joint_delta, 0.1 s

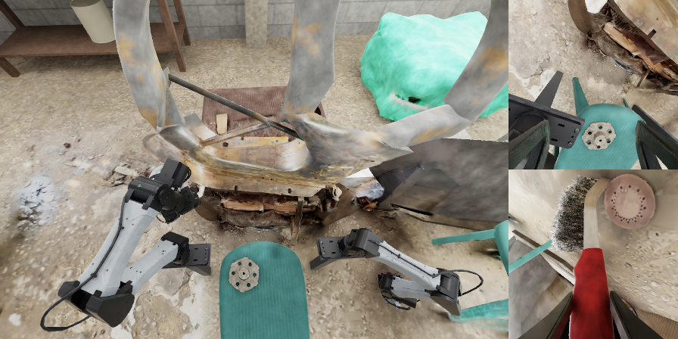R joints -122 185 72 50 -37 74, -93 -647 171, 32 -63 -71, 24 78 -58, 31. L joints -22 48 56 -85 0 -50, 123 260 680, 21 -8 -97, 44 -88 17, 74. Camera -160 48 1379, 52 -3 -86, -5 -100 0

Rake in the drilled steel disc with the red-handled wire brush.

R524509485525500527469
